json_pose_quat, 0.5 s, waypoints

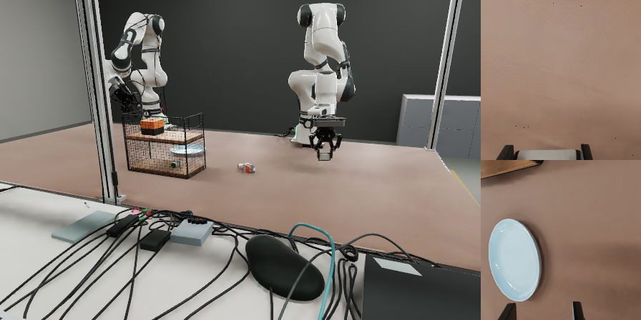R 379 -337 200, 2 65 -76, -2 -76 -65, 45. L 418 665 73, 9 5 -99, 33 -94 -2, 52. Camera 1808 819 468, -89 -35 -29, -36 93 0
{"right": {"position": [0.379, -0.337, 0.200], "rotation": [0.347, -0.938, 0.015, -0.006], "gripper": 0.045}, "left": {"position": [0.418, 0.665, 0.073], "rotation": [0.016, -0.984, -0.169, -0.048], "gripper": 0.052}}

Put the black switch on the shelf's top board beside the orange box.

{"left": {"position": [0.412, 0.663, 0.082], "rotation": [0.010, -0.984, -0.171, -0.044], "gripper": 0.013}}
